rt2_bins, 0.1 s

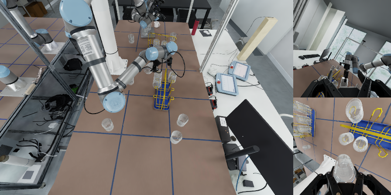R 412 -305 290, -38 37 -85, 13 -89 -45, 71. L 469 9 534, 31 -95 -7, -81 -31 50, 88. Camera 403 -1122 1004, -2 57 -82, 100 5 1

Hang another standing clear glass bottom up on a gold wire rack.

0 133 115 126 118 117 129 137 128 128 128 128 128 128 1
